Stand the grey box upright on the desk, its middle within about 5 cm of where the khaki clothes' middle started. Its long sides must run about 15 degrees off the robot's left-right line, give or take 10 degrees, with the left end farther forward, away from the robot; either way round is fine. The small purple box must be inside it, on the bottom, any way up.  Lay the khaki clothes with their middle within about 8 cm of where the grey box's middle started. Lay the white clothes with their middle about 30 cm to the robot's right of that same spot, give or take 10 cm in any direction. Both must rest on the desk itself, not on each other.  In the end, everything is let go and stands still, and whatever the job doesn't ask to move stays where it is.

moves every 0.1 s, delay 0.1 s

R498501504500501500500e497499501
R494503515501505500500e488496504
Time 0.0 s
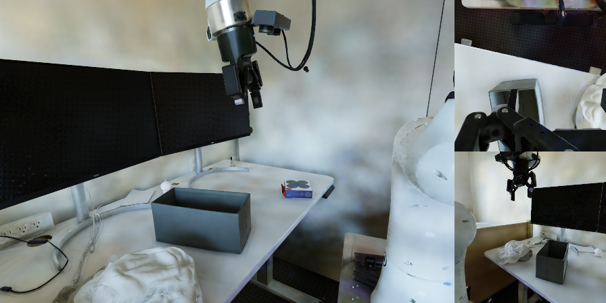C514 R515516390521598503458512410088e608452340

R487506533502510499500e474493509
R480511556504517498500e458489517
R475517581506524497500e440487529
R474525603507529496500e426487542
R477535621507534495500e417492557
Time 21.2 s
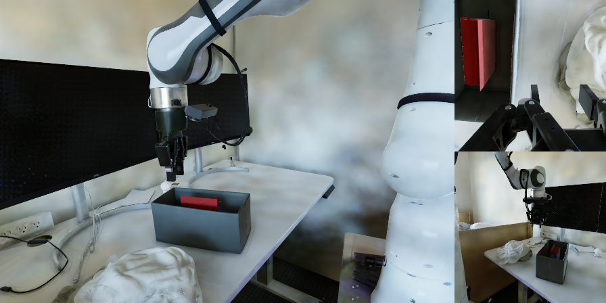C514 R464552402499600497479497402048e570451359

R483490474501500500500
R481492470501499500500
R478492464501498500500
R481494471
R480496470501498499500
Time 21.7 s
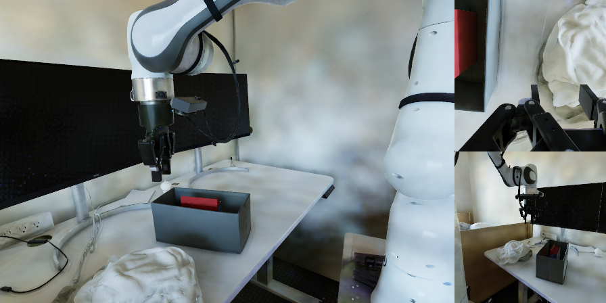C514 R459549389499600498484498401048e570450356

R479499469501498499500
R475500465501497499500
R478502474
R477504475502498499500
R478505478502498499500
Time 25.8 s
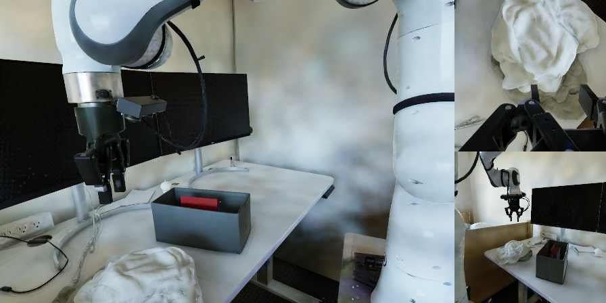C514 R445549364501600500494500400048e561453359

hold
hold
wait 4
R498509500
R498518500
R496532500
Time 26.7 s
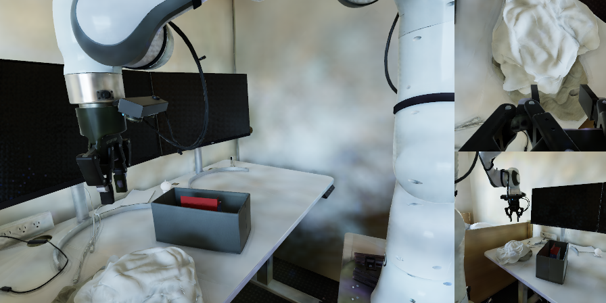C514 R446551364501600500493500400048e561453360

R494544500499499501500
R492545500
R490549500
R489551499500499501500
R488549498
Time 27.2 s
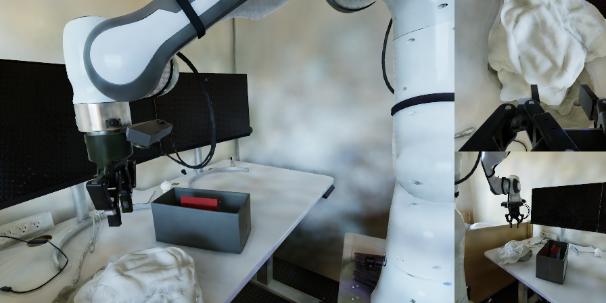C514 R447564365501600500495500400048e558455362

R488552497
R488553497
R488546497
R489544497
R489540497
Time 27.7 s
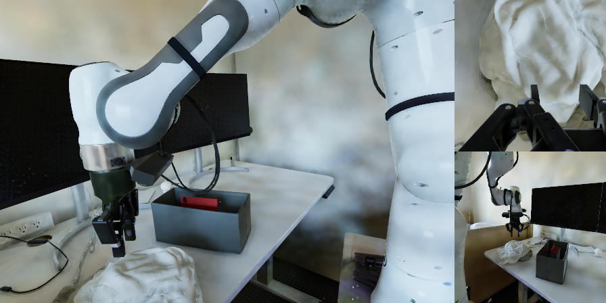C514 R446580366501600501496501400048e551459367

R489530497
R490527496
R490525496
R491524496
R492521496
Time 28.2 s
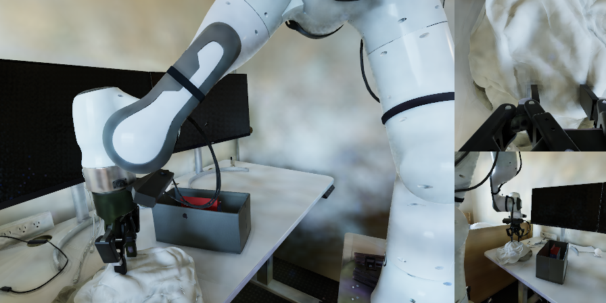C514 R445589366501600500496501400048e546462370

R492520496
R492518497
R492517497
R492517497
R493518496
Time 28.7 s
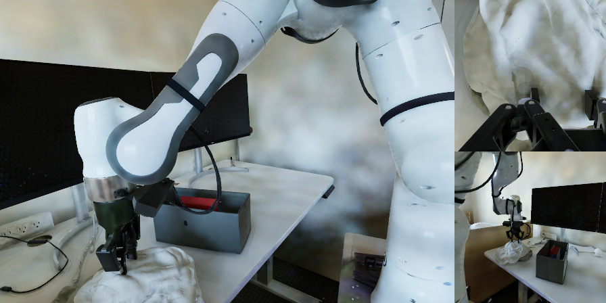C514 R445592366501600501496501400048e545463371

R493519496
R493518496499500501460
R494517496499500501460
R495517496499501500460
R496517496499501500464
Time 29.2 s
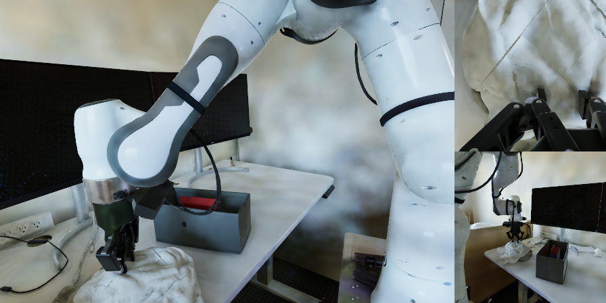C514 R444593366500600501497501400021e544464371

R496517495498501500474
R496517495498501500483
R496517495498501500490
R496516495499501500490
R497516495499501499490
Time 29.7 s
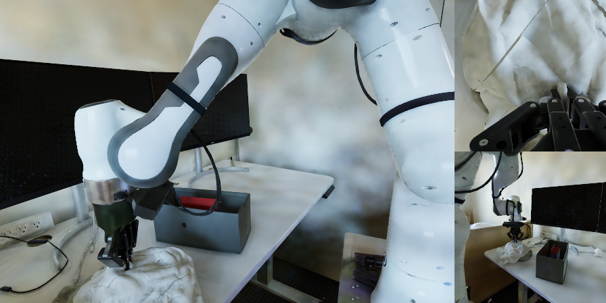C514 R444593366500600501496501400010e544464371

R497516495
R497516496
R497516496
R497516496
R497516496
R497516496
R497516496
R497516496
R497516495
R497516495
R497516496
R497516496
R497505496
R497495495
R497474495
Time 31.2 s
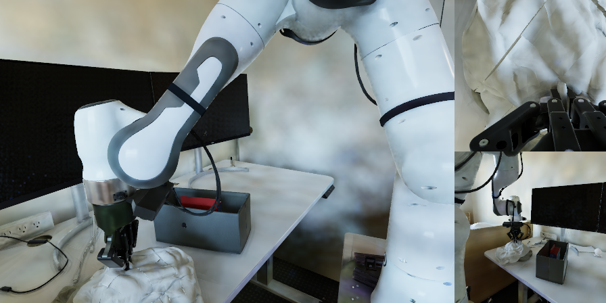C514 R444593366500600502496502400010e545463371

R497453495
R498432497
R499417499
R503410505
R506409509
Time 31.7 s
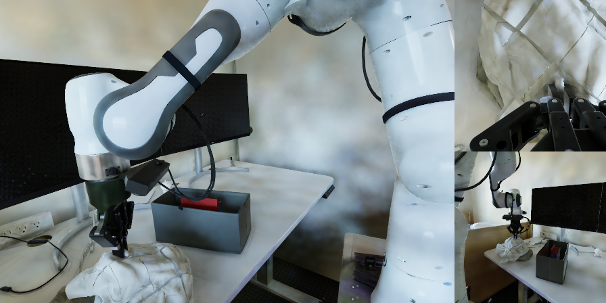C514 R443575366501600501494501400010e551459367

R509412515
R512415519
R514419524
R515422526498498500490
R516425527498498500490
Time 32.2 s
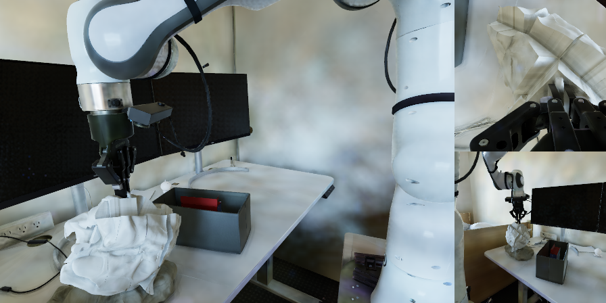C514 R447545376500600502494502400010e563453360

R515427527497498500490
R513437521497498500490
R510448516497497500490
R505465506497497500490
R502479500497497500490
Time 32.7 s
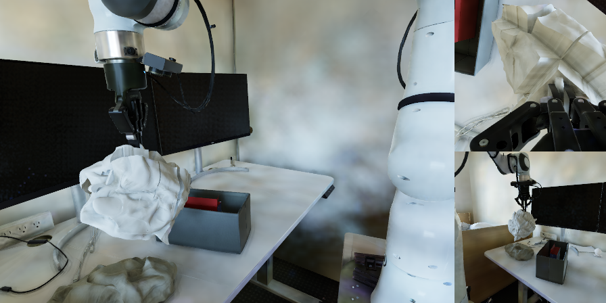C514 R452527385500600502494502400010e568451357

R500487496497498500490
R500491495497498500490
R500491495497498500490
R500491495497498500490
R500491497498498500490
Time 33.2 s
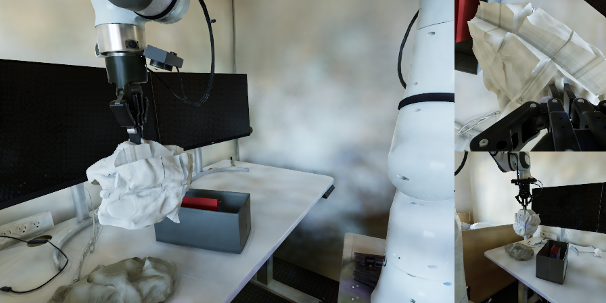C514 R452526384500600501495501400010e568451357

R499493498
R499496499
hold
hold
hold
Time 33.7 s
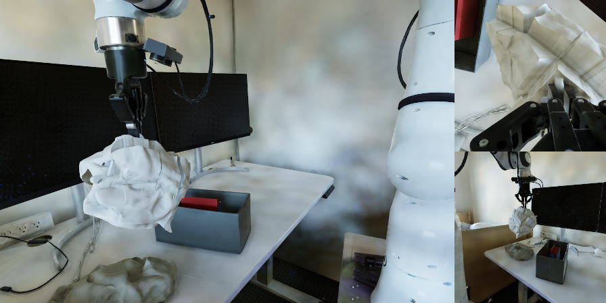C514 R452524384500600500496500400010e568451357

hold
hold
hold
hold
hold
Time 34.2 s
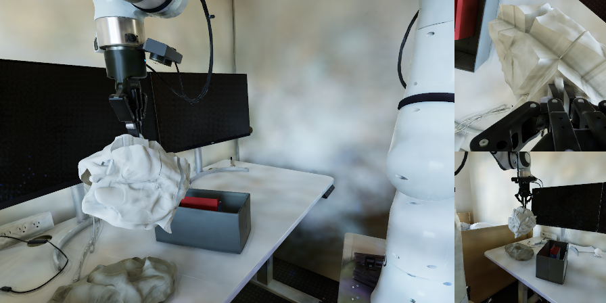C514 R452524384500600500496500400010e568451357

hold
hold
hold
hold
hold
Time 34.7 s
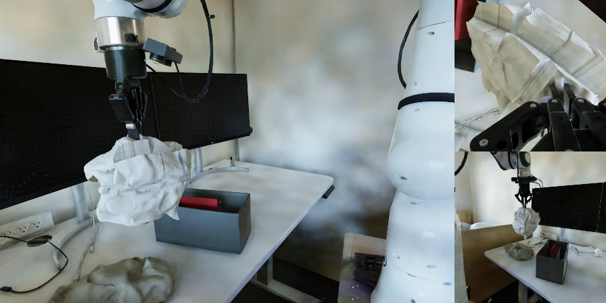C514 R452524384500600500496500400010e568451357

hold
hold
hold
hold
hold
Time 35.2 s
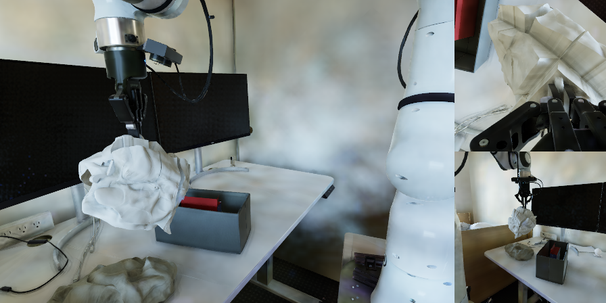C514 R452524384500600500496500400010e568451357

hold
hold
hold
hold
hold
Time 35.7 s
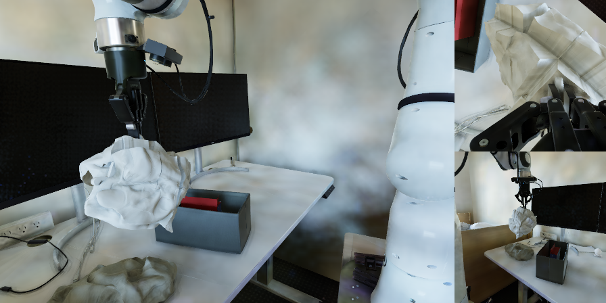C514 R452524384500600500496500400010e568451357

hold
hold
hold
hold
hold
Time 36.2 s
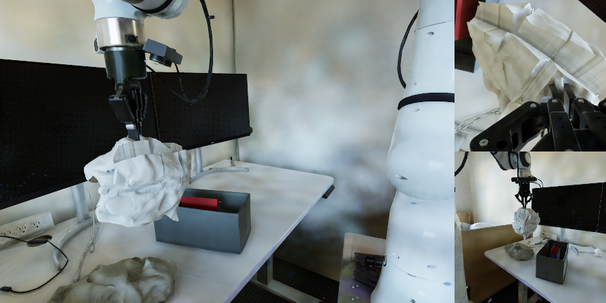C514 R452524384500600500496500400010e568451357

hold
hold
hold
hold
hold
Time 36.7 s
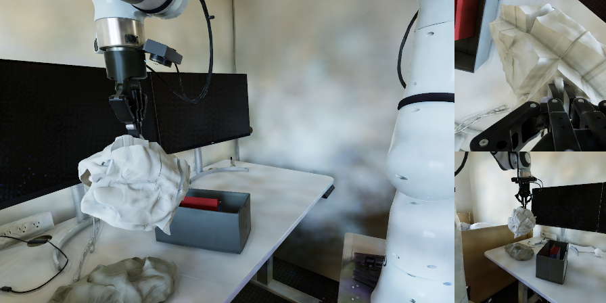C514 R452525384500600500496500400010e568451357

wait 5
R505500506
R509500513500499500490
R517500526500497500490
R525500537500495501490
R528499540500494501490
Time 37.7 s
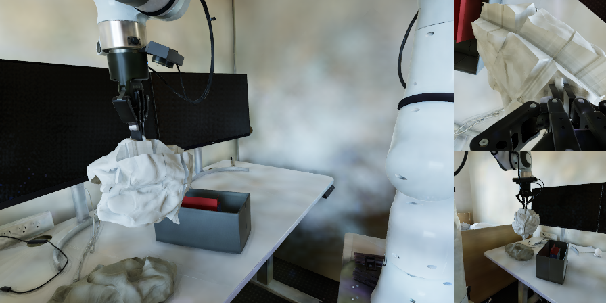C514 R455526390501600501498501400010e569451357

R531498540499493501490
R532498538499493501490
R533498537498492502490
R525497525498494502490
R525497525498494502490
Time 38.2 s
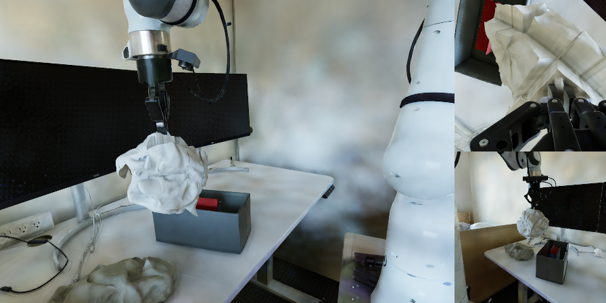C514 R464526404502600502503501400010e572450356

R526497527498493503490
R529498532498493503490
R524498525498494503490
R524498526497494503490
R524498527497493502490
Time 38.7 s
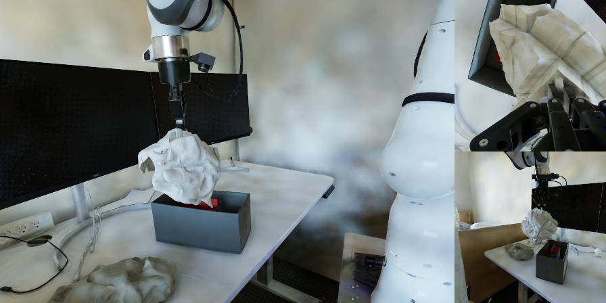C514 R472526416502600502509502400010e575449356

R527498532498492502490
R522498524498494503490
R523498526498494503490
R525498528498493503490
R528498532498492503490
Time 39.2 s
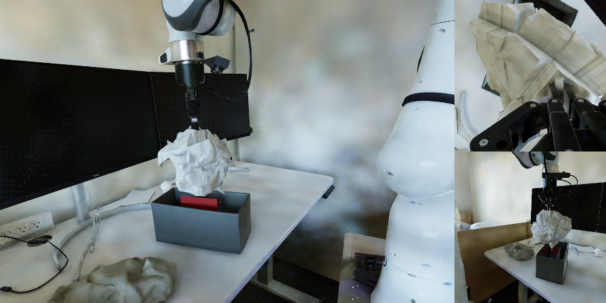C514 R480527427502600501515501401010e576449357

R522498525498494502490
R523498526498494502490
R523498528499493502490
R526499534499492502490
R521499527499494502490
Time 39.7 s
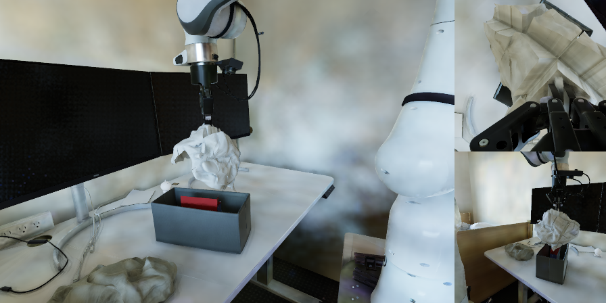C514 R490527439502600501521500402010e577449359

R522500530499494502490
R522501533499493502490
R524502538499492502490
R518502531499493501490
R519502534499493501490
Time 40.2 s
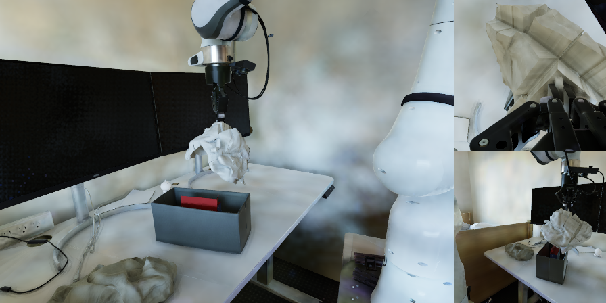C514 R498527449501600500525500403010e578449360

R519500536499492501490
R521499542499492501490
R516498536499493501490
R517498538499493501490
R518498539499492501490
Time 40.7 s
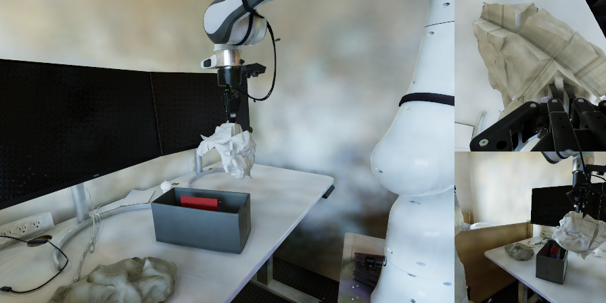C514 R506528460501600500531500405010e577450364

R521498544499492501490
R516498536499493501490
R518499538499493501490
R519499539499492500490
R522499544499492500490
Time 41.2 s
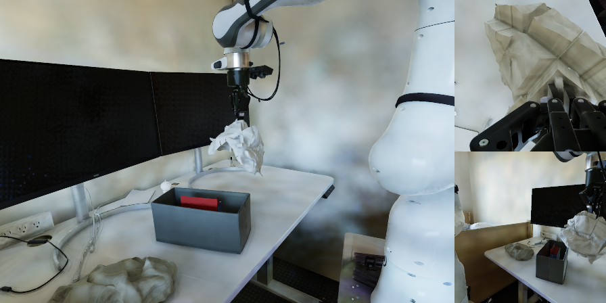C514 R514529472501600501536500407010e577451370

R517498536499493500490
R518504536499493501490
R519509536498492500490
R522513540499491500490
R516510534499492501490
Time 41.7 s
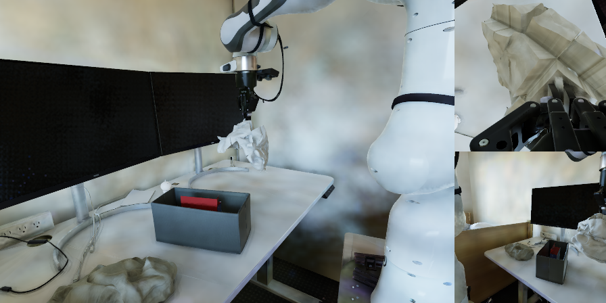C514 R522531483501600500542500409010e576453376

R514518532499494501490
R512525530499496501490
R513532531500497501490
R510525525500497501490
R509529522500497501490
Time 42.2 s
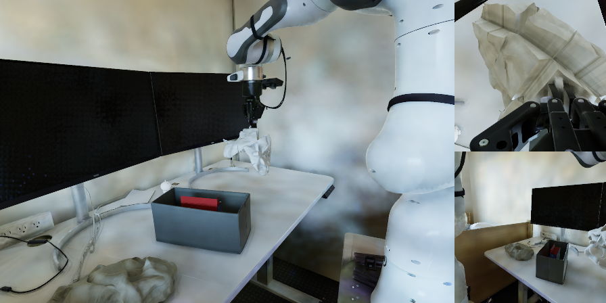C514 R527542493501600500545500410010e575455384

R508533518500497501490
R509539517
R508532513
R509536512
R510538512
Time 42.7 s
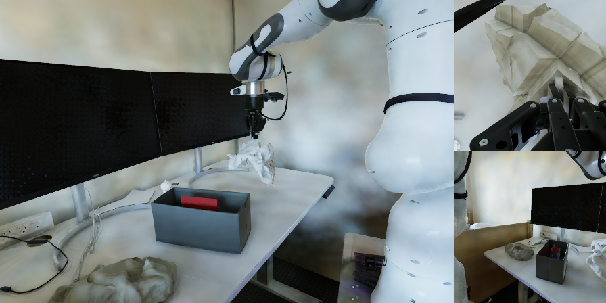C514 R529554497501600500545500411010e573458390

R511542513
R510533511
R500532513
R489532515
R481533517
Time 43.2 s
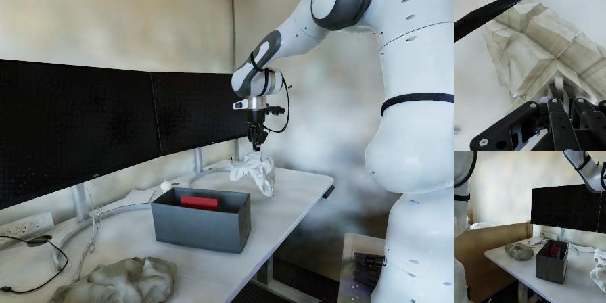C514 R530566500500600500545500411010e572462395

R471532519
R464531521
R459529523
R469521520
R473524519
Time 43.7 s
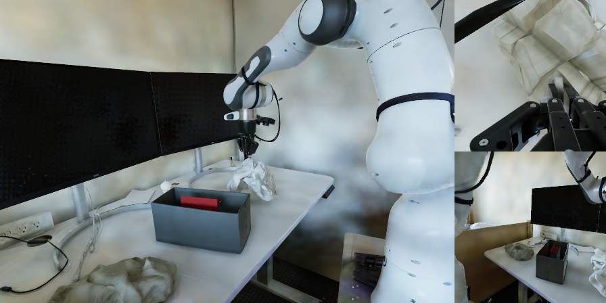C514 R518577503500600500547500412010e567468402

R479524518
R481525517
R482524515
R484521513
R486517512
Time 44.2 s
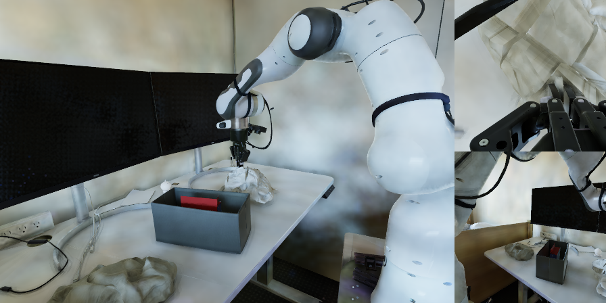C514 R512585506500600500547500412010e563474408

R489514511
R491512511
R492511510
R493510510
R492510509
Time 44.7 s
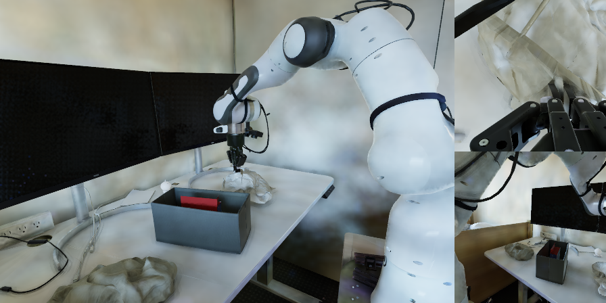C514 R509589508500600500547500412010e561478410

R493510509
R494508508
R496506507
R497504507500501500530
R497503506500501500530
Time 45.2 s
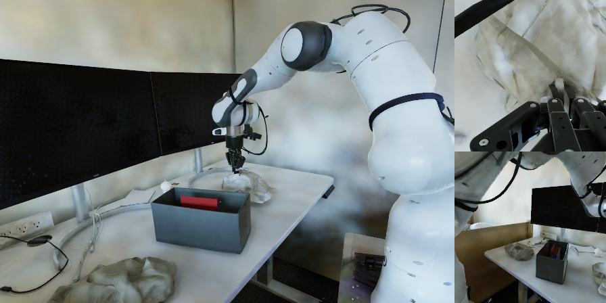C514 R508591508500600500547500412010e561479411

R497503506500501500529
R498503505499501500520
R498504504499500500511
R499503503
hold
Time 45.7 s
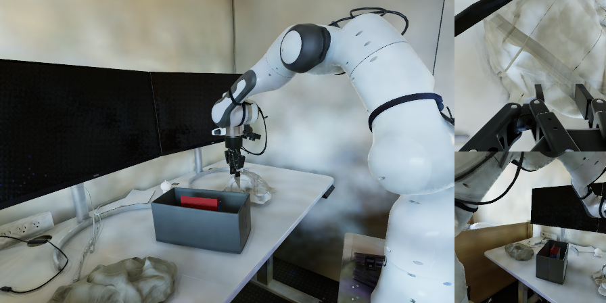C514 R507592510500600501547500412039e560480412

hold
R502498498
R502498498
R502498498
R502499498
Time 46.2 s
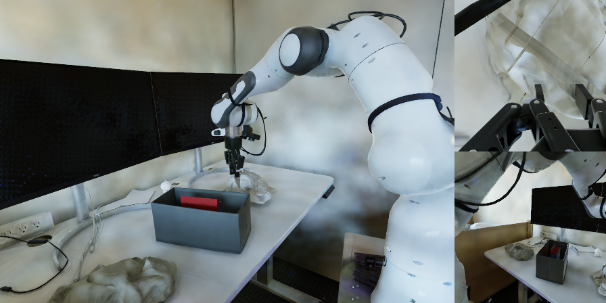C514 R507592510500600500547499412039e560481412

R502499498
R501499498
R501499498
R501499498
R501499498
R501499498
R501499498
R501499498
R501499498
R501499498
R501499498
R501499498
R501499498
hold
R501489499
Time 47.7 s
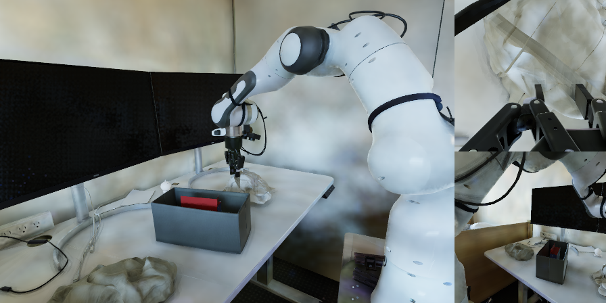C514 R507591510500600499547499412039e561480412

R500480500
R500460499
R500445498
R496439484500503500500
R493439472500505500500
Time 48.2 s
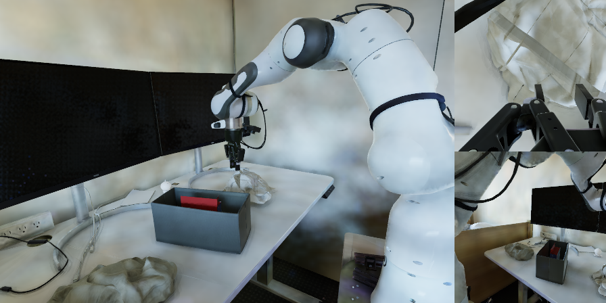C514 R507576507501600500547499412039e562474406

R489447456500509501500
R487455444500511500500
R488467441500512500500
R489475442500512500500
R491481446500512501500
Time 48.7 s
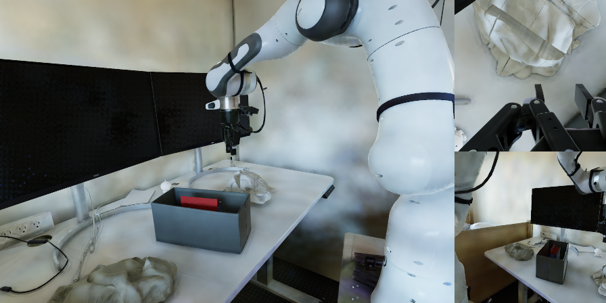C514 R503560490502600500539499408039e566463394

R491487449500513501500
R490491450500515502500
R488493452500516502500
R486496452500517503500
R485497452501517504500
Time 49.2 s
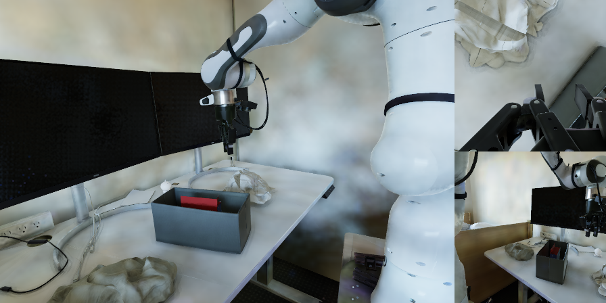C514 R501557473504600499527498404039e568456383

R484499453501517504500
R484499453502517504500
R484498453502517504500
R483498454502516504500
R483497454501516504500
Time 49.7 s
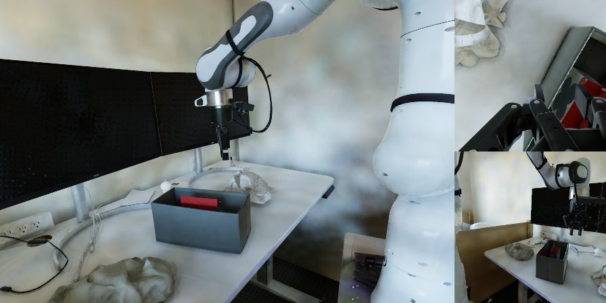C514 R497557455504600499511499401039e571452372

R483497454501517505500
R482497455501517505500
R482497454501517505500
R482497454501517505500
R481496454501516505500
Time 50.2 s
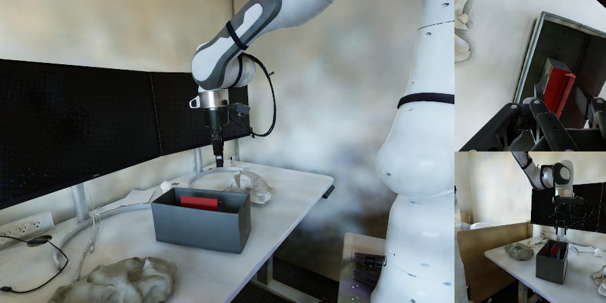C514 R493558435504600499494499400039e575450362

R482496458501516505500
R483495463501514504500
R484495470501513505500
R484495476501511505500
R484496481500510505500
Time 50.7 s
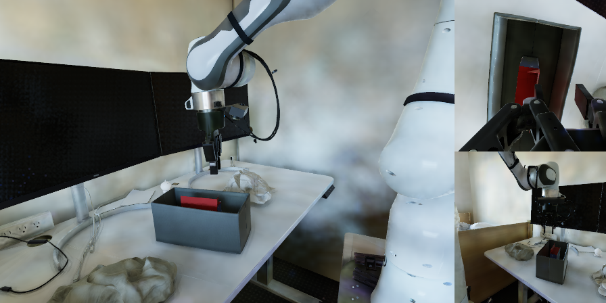C514 R491557422504600500482501402039e578449355

R485496487500508505500
R485496490500507505500
R485496491500507505500
R484495491500507505500
R484495490499506505500
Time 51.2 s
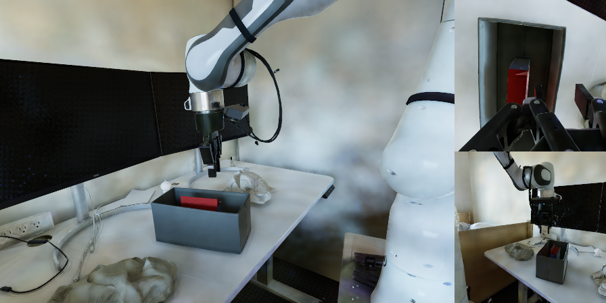C514 R491558418504600500478501403039e579449353

R483495489499506505500
R484495490499506505500
R485495493500506505500
R485495495500505505500
R485495498500504505500
